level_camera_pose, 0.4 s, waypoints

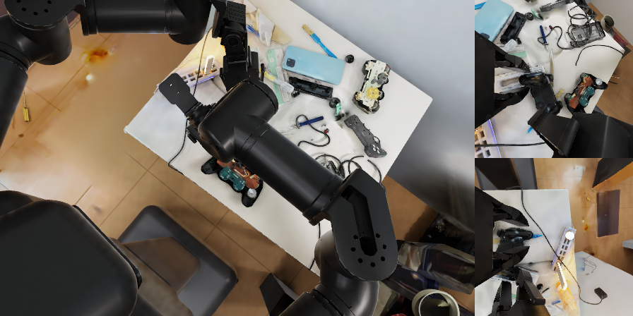R -85 811 259, -18 92 35, 73 -11 67, 50. L 26 826 316, 14 93 -33, -99 14 -4, 38. Camera 865, 0 98 20, 100 0 0
R479703315482592535573489567050 L506706329514593467401514496038

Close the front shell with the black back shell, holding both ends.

R478706315482592535573489568050 L506706329514593467401514496025
